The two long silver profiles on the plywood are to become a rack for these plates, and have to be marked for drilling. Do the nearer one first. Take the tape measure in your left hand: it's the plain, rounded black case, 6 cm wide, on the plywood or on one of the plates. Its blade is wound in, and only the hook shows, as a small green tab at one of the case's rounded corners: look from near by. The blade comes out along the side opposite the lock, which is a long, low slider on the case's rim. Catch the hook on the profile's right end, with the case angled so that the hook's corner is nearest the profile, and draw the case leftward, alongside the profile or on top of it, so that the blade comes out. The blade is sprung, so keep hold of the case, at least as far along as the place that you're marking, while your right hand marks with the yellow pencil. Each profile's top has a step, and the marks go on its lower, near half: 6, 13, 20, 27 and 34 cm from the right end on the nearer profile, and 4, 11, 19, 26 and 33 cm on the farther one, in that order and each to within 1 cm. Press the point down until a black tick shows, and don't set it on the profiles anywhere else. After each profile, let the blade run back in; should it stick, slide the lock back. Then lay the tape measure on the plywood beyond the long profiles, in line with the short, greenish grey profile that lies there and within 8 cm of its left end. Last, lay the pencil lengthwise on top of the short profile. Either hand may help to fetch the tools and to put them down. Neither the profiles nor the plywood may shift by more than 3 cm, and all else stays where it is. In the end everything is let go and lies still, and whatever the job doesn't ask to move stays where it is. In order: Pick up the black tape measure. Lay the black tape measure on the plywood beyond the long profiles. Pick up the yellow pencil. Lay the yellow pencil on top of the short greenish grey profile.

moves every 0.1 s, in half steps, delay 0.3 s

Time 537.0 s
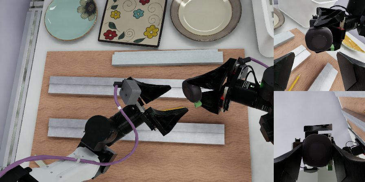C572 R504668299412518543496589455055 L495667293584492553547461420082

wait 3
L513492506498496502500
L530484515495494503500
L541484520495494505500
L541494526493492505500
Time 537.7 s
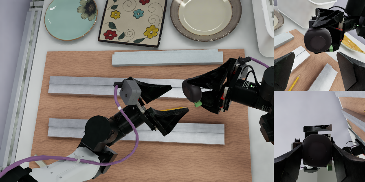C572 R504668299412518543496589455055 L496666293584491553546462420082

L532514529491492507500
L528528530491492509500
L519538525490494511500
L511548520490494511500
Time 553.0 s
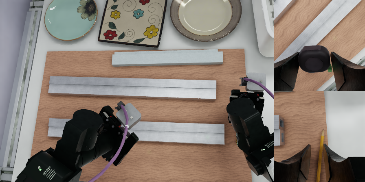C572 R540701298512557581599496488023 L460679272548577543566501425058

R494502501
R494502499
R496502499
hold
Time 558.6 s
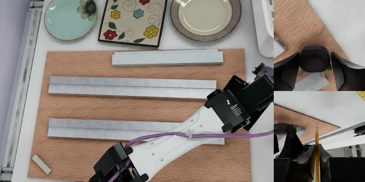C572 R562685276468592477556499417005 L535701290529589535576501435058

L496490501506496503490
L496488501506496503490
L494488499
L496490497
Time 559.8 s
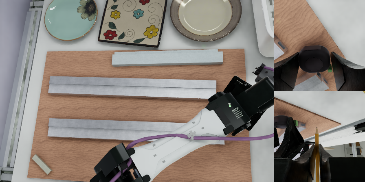C572 R562683276466591477556500417005 L536701291529587539577503436058

L500490500
L500490500
L502490502
L502492502
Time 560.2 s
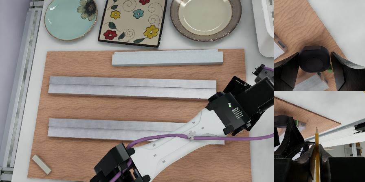C572 R562682276466591477556500417005 L536701291528588539577503436058

hold
hold
hold
hold
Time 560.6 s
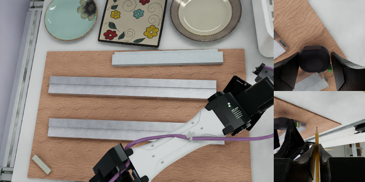C572 R562682276466591478556501417005 L536700291529587539577503436058

L494510497
L489518494
L483524491498498500490
L487520494
L494510497503498494490
L493506495
L485506492
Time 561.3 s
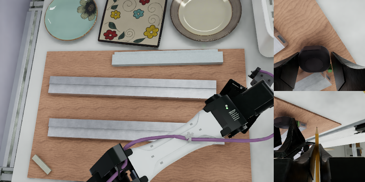C572 R562682276466591478556501417005 L533703289527589538577504436058

L479508489
L473508490
L467510491495500505490
L460512496495500507490
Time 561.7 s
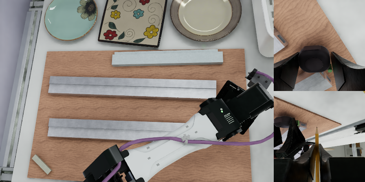C572 R562682276466591478556501417005 L532703289530587540578502437058

L456516498495500509490
L456518499499494518490
L453518501504490525490
L453516505508484527490
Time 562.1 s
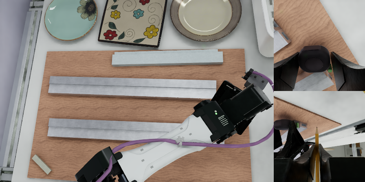C572 R562682276466591478556501417005 L531701289532585542578501438058

L448510512512478528490
L443508516508474525490
L437508517507472523490
L431508516503472519490
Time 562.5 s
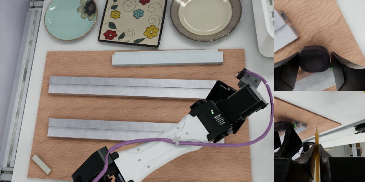C572 R562682276466591478556501417005 L526701290525586544581506441058

L423508515502472516490
L413508511502472516490
L403508514500470516490
L397508513500472516490
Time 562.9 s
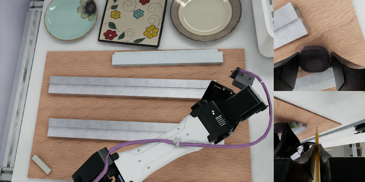C572 R562682276466591478556501417005 L522701291517586549586511451058

L395508511500474516490
R470500496500498500496 L392510508500476516490
R442496493500496500496 L394508509500478514490
R397494489500492500496 L394510509500482512490
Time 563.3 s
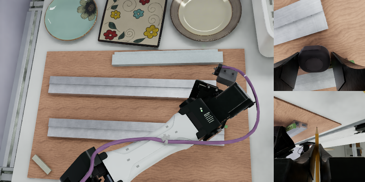C572 R562682276466591478556501417005 L512700293510586550592512462058

R361488485502488502496 L394510509500484512490
R343486485501490504496 L390512508500486512490
R336486488501494506496 L390512508499488510490
R338488488499498506496 L389514510499490510490
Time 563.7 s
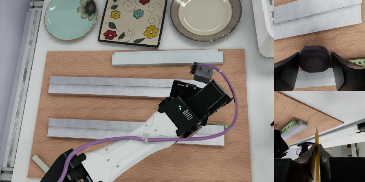C572 R553682275469592476560499420005 L499699293504586550595512472058

R337488492499500506496 L389512512499492508490
R370508505501502506496 L391514512499496508490
R401536514499506506496 L393514510497498508490
R447560516495508505496 L394516509497500508490
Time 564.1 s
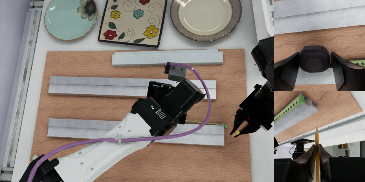C572 R528681270472592473569499428005 L484699294500586550597512480058

R473570516495510503496 L393518510497500508490
R488554510495506503496 L394520509497502508490
R491536507495504503496 L394520509497504508490
R491522507495502503496 L393520510497504506490
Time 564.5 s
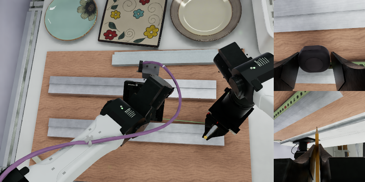C572 R514683270472592474570501428005 L469698296499586551598511485058

R492520503495502503496 L394520509497506506490
R494518501493502503496 L393520510497506506490
R494518501493502503496 L396522509495508507490
R494516497493502503496 L398522509495508505490
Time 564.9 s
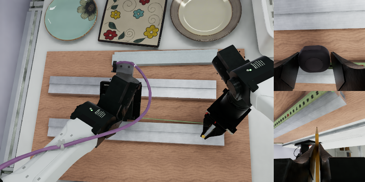C572 R513687271471593475568502427005 L453698297498586550599509488058

R496510497 L398522509495510505490
R498504498 L404522508497510506490
L410520507497510506490
L442520508497512506490
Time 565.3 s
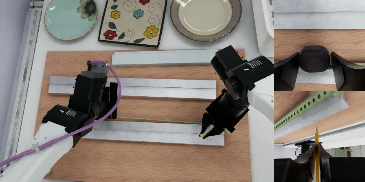C572 R512689271470592474568501427005 L437698298499587550599507490058

L467518505497512506490
L487518504497510506490
L493518505499508506490
L491518505499506506490
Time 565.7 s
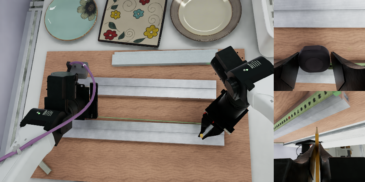C572 R512689271469591473568501426005 L425699298499587549599507490058

L489518504499506508490
L492516503497504506490
L492514503
L492514501
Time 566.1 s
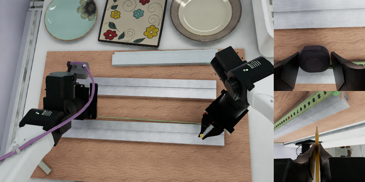C572 R512689271469591473568501426005 L425699298500587550599507487058

L494514499
L496508499
hold
hold
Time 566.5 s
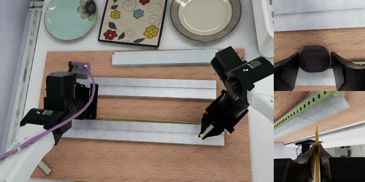C572 R512689271469591473568501426005 L425700299500587549599508485058

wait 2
R503508496
R503518494
R503522496
R500520502
R497518508
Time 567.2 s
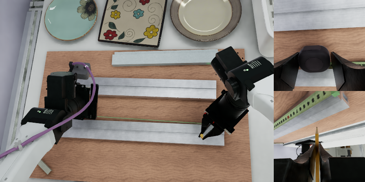C572 R512690271470591473568500426005 L424701299500587549598508485058

R497520508
R499522508
R499524508
R497518508
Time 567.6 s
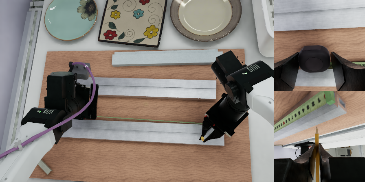C572 R513693270470591472568500426005 L424701299499587549598509485058

R497512506
R497506506
R497506504
R497506504
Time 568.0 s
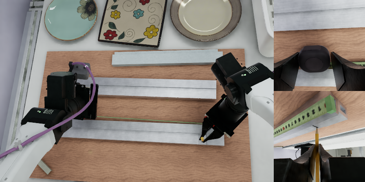C572 R513695270470591472567500426005 L424701299499587549598509485058

R497506504
R499506504
R499506504
R499506504
R499506504
R499506504
R500506502
R500504502
R500504502
R502504502
R500504502
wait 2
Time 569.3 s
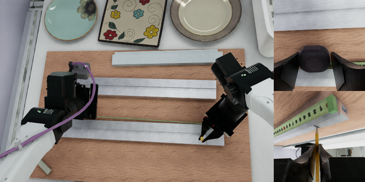C572 R512695270469591472567501426005 L424701299499587549599509486058

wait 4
R502486502
R502470502
R496454501500498498496
R490438502500496498496
R469432502500492500496
R450432495498488502496
R433448486494486501496
R426460483492484499496
R434474484492488499496
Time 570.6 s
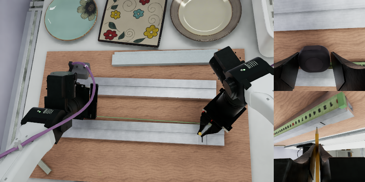C572 R510692274470592476568503427005 L424701299499587549599509486058

R445478488492490499496
R468486487494496499496
R481490489
R494484489
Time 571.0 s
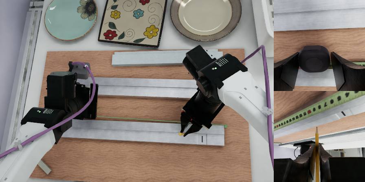C572 R498692274472592473575503434005 L424701299499587549599509486058

R497478492
R498476490
R500476488
R500474486
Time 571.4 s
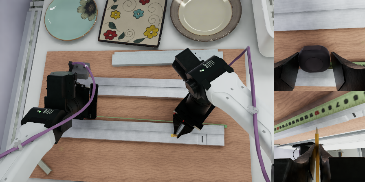C572 R495694274473592471576502436005 L424701299499587549599509486058

R500474486
R500476486
R500476488
R499478494
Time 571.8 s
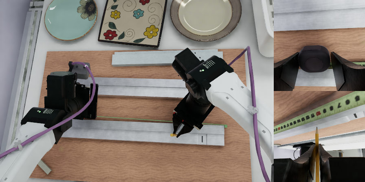C572 R495694274473592472576502435005 L424701299499587549599509486058

R496478497
R496480501
R493482503503498507496
R495484505503498505496
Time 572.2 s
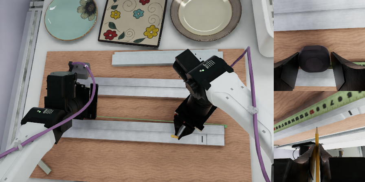C572 R496694272475592469576498435005 L424701299499587549599509486058

R495486503
R498490502
hold
hold
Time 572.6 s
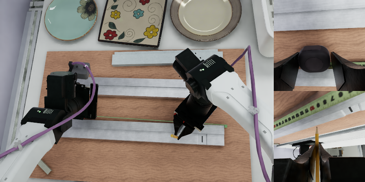C572 R495692272474591469576499435005 L424701299499587549599509486058

R502504498
R500506498
R500506498
R500506500
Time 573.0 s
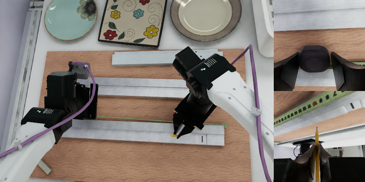C572 R495690273473592470576501435005 L424701299499587549599509486058

R502506500
R502504500
R502504500
R500504500
R500510500
R500514500
R500520500
R500526498
R500530498
R500534498
R500534500
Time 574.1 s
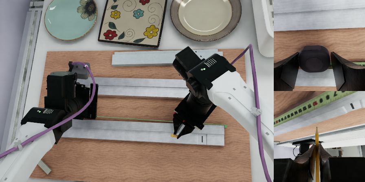C572 R495691273473592470576501435005 L424701299499587549599509486058

R500534500
R500532498
R502530498
R500526498
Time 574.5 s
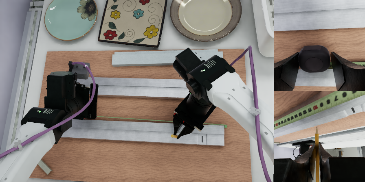C572 R495692273473592471576502435005 L424701299499587549599509486058

R502524498
R503524496
R503524496
R503522496
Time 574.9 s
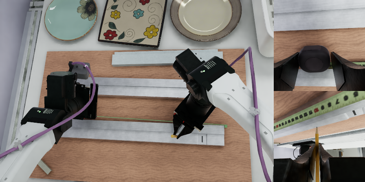C572 R495693273472592471576503435005 L424701299499587549599509486058

R500518498
R500512498
R500506500
R502506498
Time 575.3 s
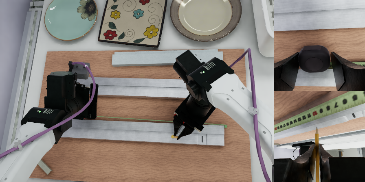C572 R495695272473592470576502435005 L424701299499587549599509486058

R502506498
R502506498
R502506498
R502506498
R502506498
R502506498
R502504498
R502504498
R502488500
R502470500
R496454499
R490440501
R469432505504496503496
R448432509507494505496
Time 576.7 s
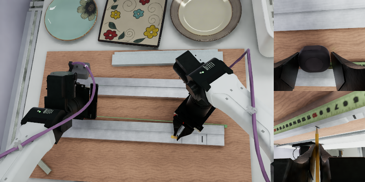C572 R495695272473591469576501435005 L424701299499587549599509486058

R432444508507492507496
R424458505505490505496
R433472504503492505496
R442480508503494505496
